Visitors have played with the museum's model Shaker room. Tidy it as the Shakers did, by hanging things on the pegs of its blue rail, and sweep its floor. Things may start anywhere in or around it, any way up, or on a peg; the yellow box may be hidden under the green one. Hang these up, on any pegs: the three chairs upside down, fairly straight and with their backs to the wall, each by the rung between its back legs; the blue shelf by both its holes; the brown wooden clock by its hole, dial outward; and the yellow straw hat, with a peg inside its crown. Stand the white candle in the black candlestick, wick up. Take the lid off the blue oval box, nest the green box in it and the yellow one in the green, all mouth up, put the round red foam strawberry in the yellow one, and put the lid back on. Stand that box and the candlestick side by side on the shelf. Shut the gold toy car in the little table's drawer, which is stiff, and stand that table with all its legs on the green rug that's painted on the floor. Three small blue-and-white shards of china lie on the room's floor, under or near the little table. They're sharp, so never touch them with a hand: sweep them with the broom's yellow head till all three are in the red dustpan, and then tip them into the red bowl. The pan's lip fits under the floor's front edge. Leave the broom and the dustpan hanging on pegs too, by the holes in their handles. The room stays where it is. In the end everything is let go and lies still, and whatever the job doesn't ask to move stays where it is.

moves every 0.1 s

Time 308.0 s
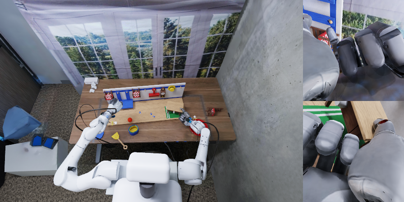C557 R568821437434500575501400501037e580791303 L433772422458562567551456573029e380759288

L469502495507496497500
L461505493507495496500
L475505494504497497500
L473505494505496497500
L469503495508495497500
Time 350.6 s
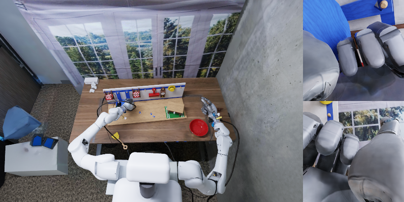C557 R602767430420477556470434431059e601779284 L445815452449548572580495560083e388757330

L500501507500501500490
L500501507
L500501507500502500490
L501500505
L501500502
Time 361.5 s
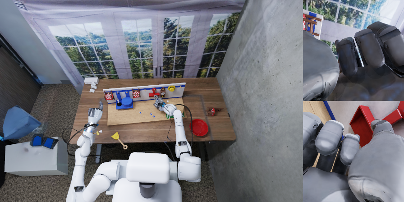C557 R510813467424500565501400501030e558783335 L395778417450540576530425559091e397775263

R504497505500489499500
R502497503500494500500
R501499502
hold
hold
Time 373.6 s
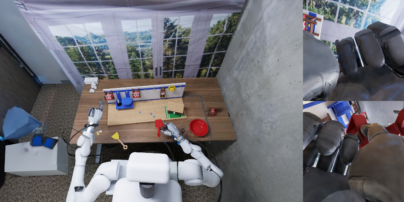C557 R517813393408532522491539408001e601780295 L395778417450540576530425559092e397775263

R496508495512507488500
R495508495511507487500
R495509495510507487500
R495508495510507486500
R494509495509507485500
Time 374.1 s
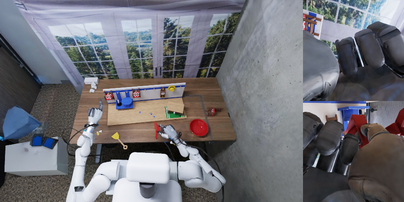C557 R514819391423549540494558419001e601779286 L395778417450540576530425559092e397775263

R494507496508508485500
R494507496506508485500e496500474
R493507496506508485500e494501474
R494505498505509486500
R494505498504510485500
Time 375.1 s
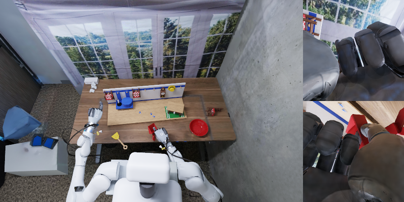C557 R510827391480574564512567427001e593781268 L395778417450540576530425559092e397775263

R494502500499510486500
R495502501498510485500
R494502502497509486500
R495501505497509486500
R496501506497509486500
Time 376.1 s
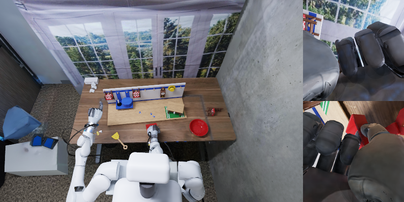C557 R510832395545577546519541411001e567794275 L395778417450540576530425559092e397775263

R496502512491506487500
R497502513490506487500
R497501512491506488500
R497499509495504492500
R497501508494503493500
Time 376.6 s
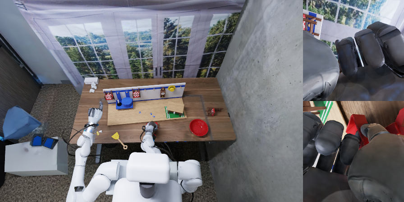C557 R511834399564572528517522404001e553796287 L395778417450540576530425559092e397775263

R499504506492503492500
R499501508493503493500e466497508
R500501508493504492500e462495505
R499506503491505493500
R499505502494503496500
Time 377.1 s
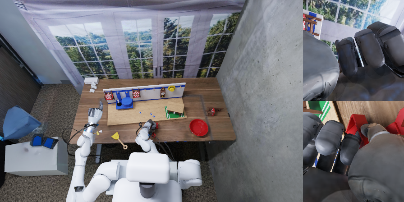C557 R510836401574566514513507401001e540795293 L395778417450540576530425559092e397775263

R500500504
hold
hold
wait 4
R499502501
R499505502501499500500
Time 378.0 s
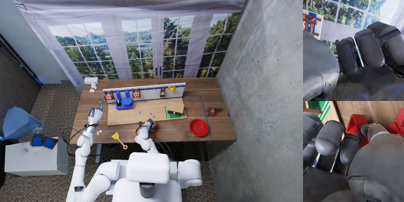C557 R510837402574566513513506401001e539794295 L395778417450540576530425559092e397775263

R500507503
R501508502e492498491
R501508502501500500500e490498490
R499509499
R501508500
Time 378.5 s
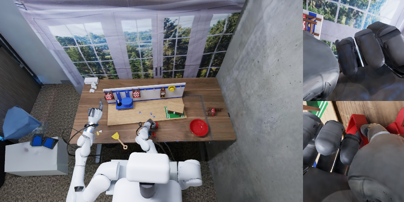C557 R510840404574566515513508401001e536794293 L395778417450540576530425559092e397775263

R500506503
R500505504
R500503504
R500502505
R500502506501500500500
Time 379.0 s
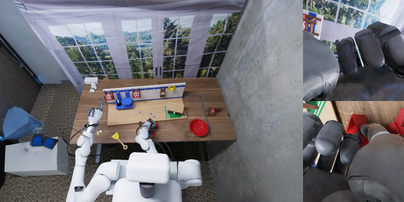C557 R510841406574566515513508401000e536794294 L395778417450540576530425559092e397775263

R500502507
R500501504
R500501505
R499501506
R499501507
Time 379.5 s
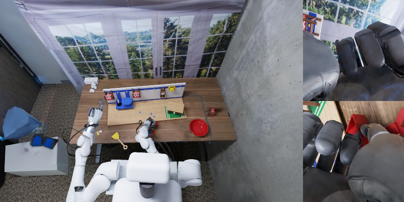C557 R510842409574565516513509401000e535793297 L395778417450540576530425559092e397775263

R500501505
R500501502
hold
hold
hold
R500501500500500500514
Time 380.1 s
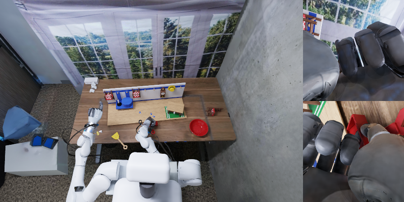C557 R510842410574565516513509401002e535793298 L395778417450540576530425559092e397775263

R500501500500500500511
R500501500500500500507
hold
hold
hold
R500495500500500500514
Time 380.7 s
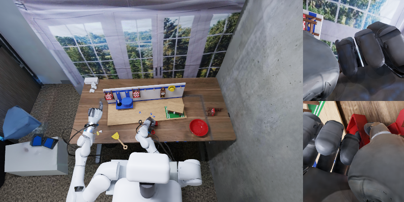C557 R510842410574565516513509401013e535793298 L395778417450540576530425559092e397775263

R500492499500500500514
R492487498500500500506
R485484496
R482478496504499502500
R485474497507499503500
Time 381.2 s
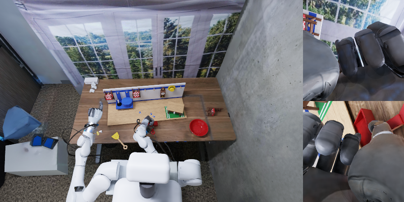C557 R505834409573566518513512402022e534793297 L395778417450540576530425559092e397775263

R505482499508500504500
R525490502508500504500
R537495502508501504500
R539496503508501503500
R539497503507501502500
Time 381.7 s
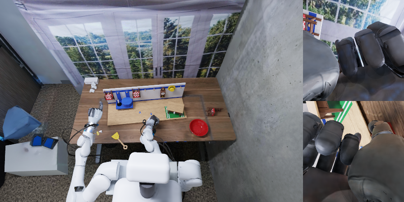C557 R517828411569567528512528405022e544795289 L395778417450540576530425559092e397775263

R539498503506502502500
R525499501504501501500
R525499501503501501500
R531498503505501502500
R541496504506501502500
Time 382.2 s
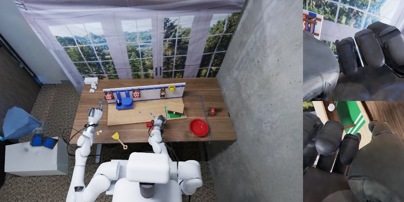C557 R532827413566567533509537407022e553796284 L395778417450540576530425559092e397775263

R526499501503501501500
R526498501503501500500
R530497503505500501500
R540497503506501501500
R526499501503501501500
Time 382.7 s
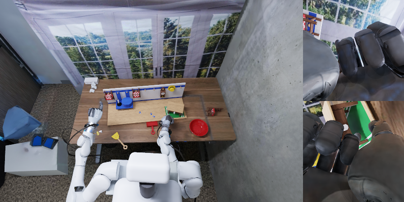C557 R546825414565566538507544411022e562795278 L395778417450540576530425559092e397775263

R526499501502501501506
R531497503504501501506
R541496504505502501500
R525499501503501500500
R526498501503501500500
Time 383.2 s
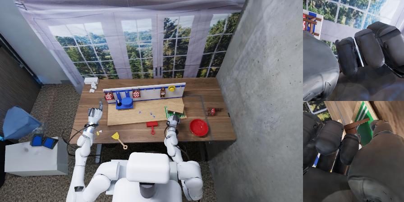C557 R559824416564565541505550414027e569794275 L395778417450540576530425559092e397775263

R530498503504500502500e521494495
R541496504505501501500e524493495
R526497503
R525500502502501500500
R529499505503500501500
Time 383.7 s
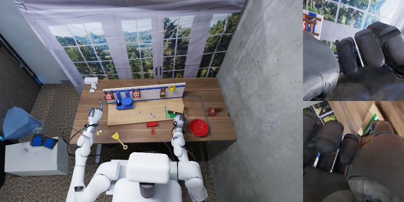C557 R573823418562564546503556417027e576792273 L395778417450540576530425559092e397775263

R540498506504501501500
R526499503
R526499503502501500505
R530499506503500501505
R540498507503501501500
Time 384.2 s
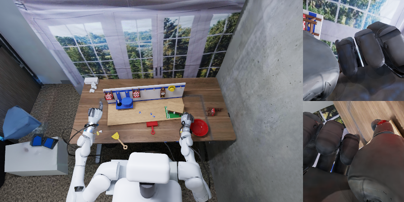C557 R588821421560563549501561421031e581789273 L395778417450540576530425559092e397775263

R526499504
R525499505502500500500
R529500507503500501500
R539499508503501501500
R524499506
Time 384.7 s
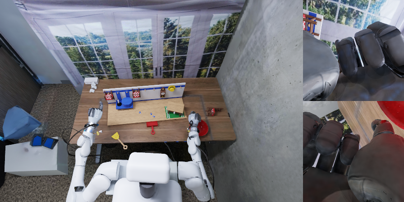C557 R602821423559562552499565424031e585788274 L395778417450540576530425559092e397775263

R525499506502500500500
R529499509503500501500
R540499509503501501500
R524498506e511495507
R524500506501500500500e511495508
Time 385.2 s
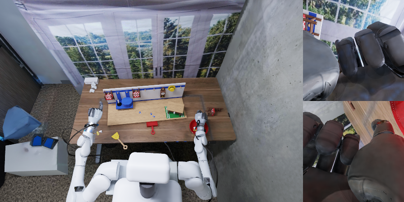C557 R615821426557561555497568427031e589786277 L395778417450540576530425559092e397775263

R525502509502499501500
R529502508502500502500
R524501507
R513500504501500500500
R510501504
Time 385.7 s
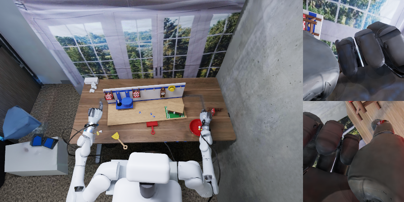C557 R625822429556561557495570429031e592785281 L395778417450540576530425559092e397775263

R509503505501500501500
R510503505501500501500
R508503504
R507503503501499501500
R507502504
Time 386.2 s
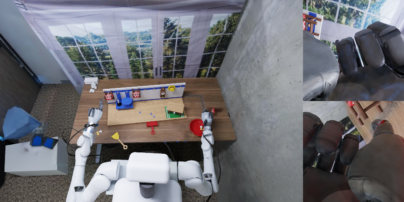C557 R629824431554561558494572430031e592785283 L395778417450540576530425559092e397775263

R508502503
R507501504501500500500
R504500502
hold
hold
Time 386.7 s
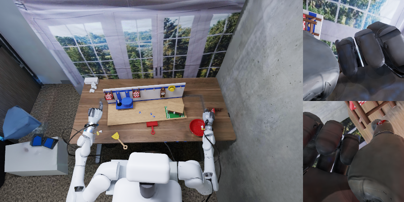C557 R631824432554560559494572431031e593785286 L395778417450540576530425559092e397775263

hold
R506506507
R512512514
R512514515
R509511513
R503508510499499500479
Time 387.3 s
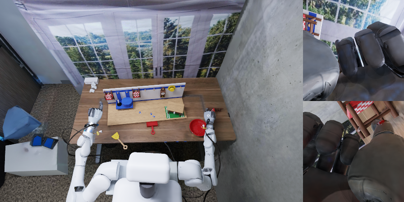C557 R636829437554561559494572431025e593785293 L395778417450540576530425559092e397775263

R498506508499499500479
R497503504500499500482
R498502502500500500490
R499503500
R498502500
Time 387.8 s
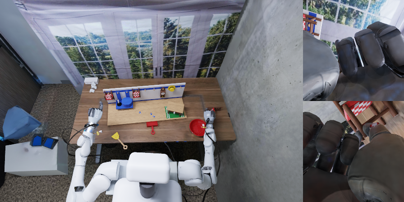C557 R636830438554561559494572431007e593785295 L395778417450540576530425559092e397775263

R498502500
R498494500
R498486500
R499478500
R501475500
R500484500
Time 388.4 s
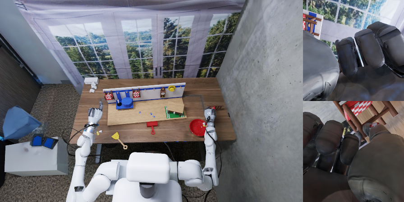C557 R635823438553561559494572431006e594784292 L395778417450540576530425559092e397775263

R500494499
hold
hold
hold
hold
R493489502500499505496
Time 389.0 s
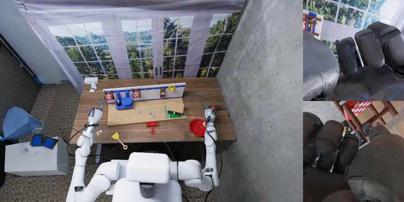C557 R635822438552562558493572431006e595784292 L395778417450540576530425559092e397775263

R486479504501499511496
R478473506502499512496
R473478507502499512496
R468482507501498513496
R468483507501498512496
